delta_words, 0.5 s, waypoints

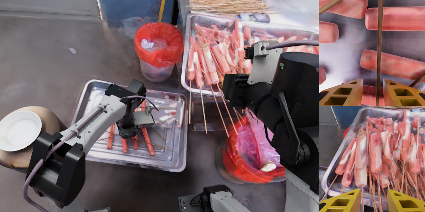R 206 360 281, -6 52 85, 100 0 7, 27. L -75 719 286, 0 100 -1, 34 -1 -94, 20. Camera 996, 6 87 49, 100 -6 0

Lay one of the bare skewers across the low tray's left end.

R right 0 tipaway 0 open 2 L right 1 up 2 away 1 tipaway 0 close 20
